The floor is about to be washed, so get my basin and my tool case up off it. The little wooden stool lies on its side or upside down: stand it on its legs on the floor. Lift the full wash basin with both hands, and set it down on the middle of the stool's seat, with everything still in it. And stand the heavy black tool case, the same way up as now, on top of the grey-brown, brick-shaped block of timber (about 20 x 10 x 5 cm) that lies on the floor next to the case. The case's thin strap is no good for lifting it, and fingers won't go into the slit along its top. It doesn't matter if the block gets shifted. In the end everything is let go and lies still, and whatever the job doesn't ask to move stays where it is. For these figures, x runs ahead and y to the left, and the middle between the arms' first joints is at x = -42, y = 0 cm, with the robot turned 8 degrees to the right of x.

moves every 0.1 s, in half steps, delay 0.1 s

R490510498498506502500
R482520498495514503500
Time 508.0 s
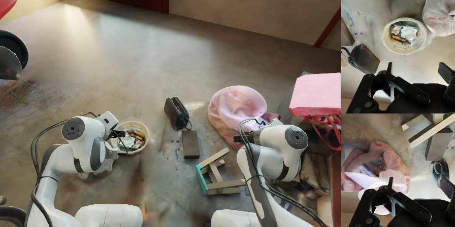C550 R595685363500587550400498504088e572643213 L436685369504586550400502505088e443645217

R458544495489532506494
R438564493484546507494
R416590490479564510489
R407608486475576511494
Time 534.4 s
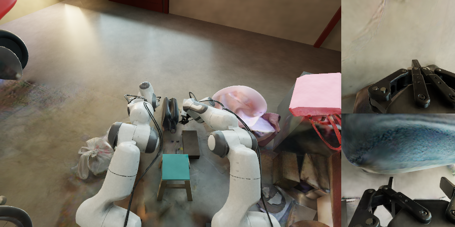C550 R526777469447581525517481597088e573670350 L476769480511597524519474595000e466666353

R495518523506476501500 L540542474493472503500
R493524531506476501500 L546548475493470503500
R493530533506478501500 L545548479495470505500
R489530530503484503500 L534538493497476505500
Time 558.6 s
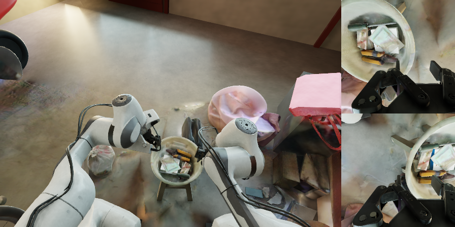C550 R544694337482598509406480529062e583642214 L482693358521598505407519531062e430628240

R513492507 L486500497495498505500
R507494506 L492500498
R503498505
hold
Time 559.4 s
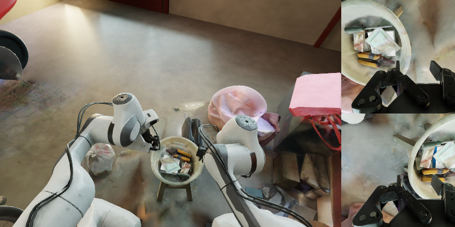C550 R546693338484598508407482531062e581640215 L480694357519598503406517530062e430627241

hold
hold
hold
hold
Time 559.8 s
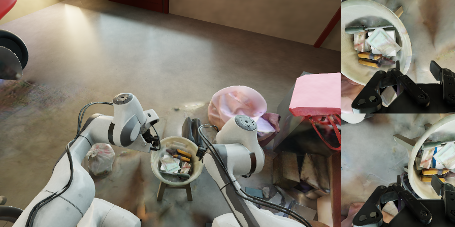C550 R546694338484598508406483530062e581640215 L481694357519598503406517530062e430627241

hold
hold
hold
hold
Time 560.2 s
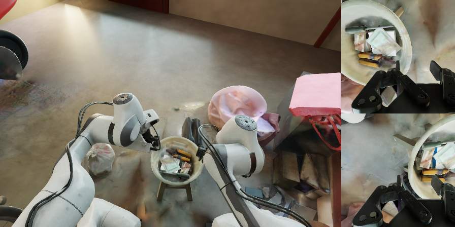C550 R546694338484598508406483530062e581640215 L481694357519598503406517530062e430627241

hold
hold
hold
hold
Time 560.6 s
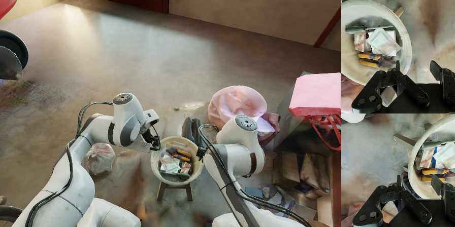C550 R546693338484598509406482530062e581640215 L481694357519598503406517530062e430627241

hold
hold
hold
hold
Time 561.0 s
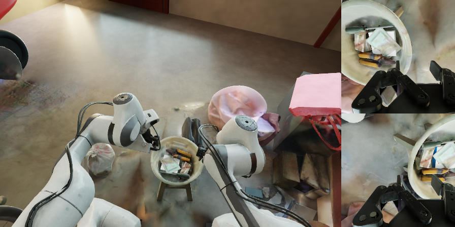C550 R546693338484598509406482530062e581641215 L481693357519598503406517530062e430627241

done
